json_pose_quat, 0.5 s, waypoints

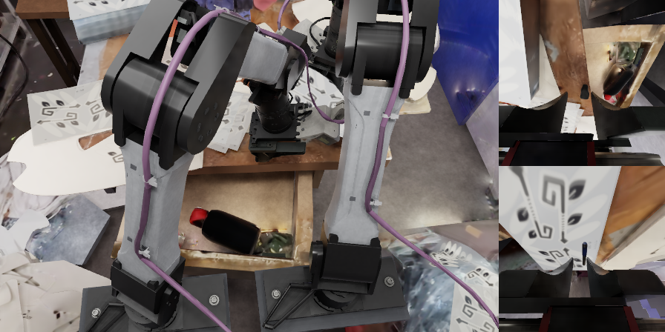R 402 -251 61, -2 0 -100, 84 -55 -1, 28. L 293 -71 30, -3 -21 -98, -97 24 -2, 50. Camera -116 3 699, 48 -5 -87, -10 -99 0
{"right": {"position": [0.402, -0.251, 0.061], "rotation": [0.004, -0.880, -0.476, 0.007], "gripper": 0.028}, "left": {"position": [0.293, -0.071, 0.030], "rotation": [0.080, 0.614, -0.782, 0.074], "gripper": 0.050}}

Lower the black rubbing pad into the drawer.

{"right": {"position": [0.403, -0.251, 0.063], "rotation": [0.002, -0.879, -0.477, 0.005]}, "left": {"position": [0.284, -0.061, 0.019], "rotation": [0.082, 0.613, -0.784, 0.059], "gripper": 0.010}}
